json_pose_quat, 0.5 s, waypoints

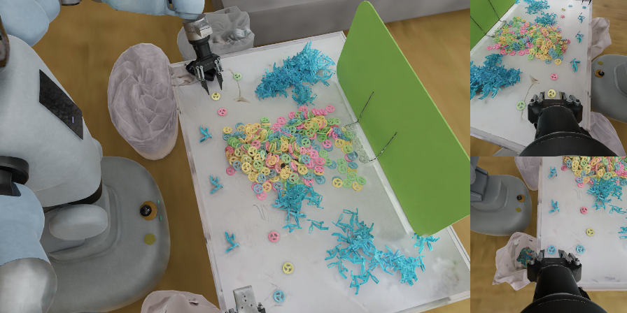R 379 -408 21, -1 29 -96, 100 0 0, 45. L 450 281 34, 13 -45 -89, -96 -26 -1, 46. Camera 344 -481 1005, 11 45 -89, 97 -23 0
{"right": {"position": [0.379, -0.408, 0.021], "rotation": [0.107, -0.698, -0.700, -0.103], "gripper": 0.045}, "left": {"position": [0.450, 0.281, 0.034], "rotation": [0.142, 0.771, -0.590, 0.192], "gripper": 0.046}}

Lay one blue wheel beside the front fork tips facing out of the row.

{"right": {"position": [0.379, -0.408, 0.011], "gripper": 0.043}, "left": {"rotation": [0.142, 0.771, -0.590, 0.193]}}
